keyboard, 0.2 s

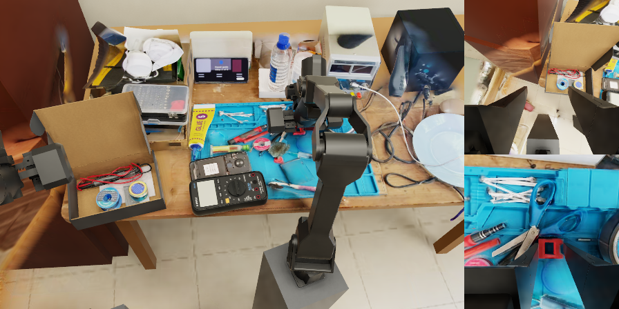R 176 837 624, -3 95 31, 100 0 9, 28. L -346 546 309, -22 79 57, 93 0 37, 55. Camera 859, 0 84 54, 100 0 0

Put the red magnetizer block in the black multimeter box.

R> r8 x28
